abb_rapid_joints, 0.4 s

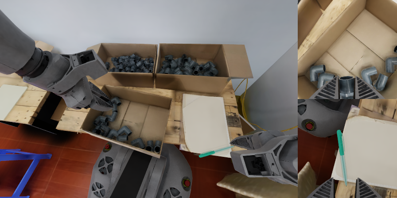R joints -16 -70 -71 -104 -10 -5 78, 295 -306 112, 20 6 -98, 86 47 20, 34. L joints -29 45 112 -99 -123 68 21, 274 140 178, 21 -12 -97, -67 -74 -5, 24. Base. Camera 148 -101 571, 43 25 -87, 38 -92 -8
T_ROB_R: MoveAbsJ [-16.4,-70.3,-71.0,-104.3,-9.6,-4.8,78.4], vmax, fine, tool0;
T_ROB_R: g_MoveTo 34.0;
T_ROB_L: MoveAbsJ [-29.5,44.9,112.2,-98.8,-122.9,68.3,20.6], vmax, fine, tool0;
T_ROB_L: g_MoveTo 23.5;
Set_base [0.0,0.0,0.0];

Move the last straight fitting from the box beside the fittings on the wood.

T_ROB_R: g_MoveTo 34.6;
T_ROB_L: MoveAbsJ [-30.2,54.8,115.0,-99.2,-84.2,70.7,-16.2], vmax, fine, tool0;
T_ROB_L: g_MoveTo 18.0;
Set_base [-0.2,0.2,0.0];
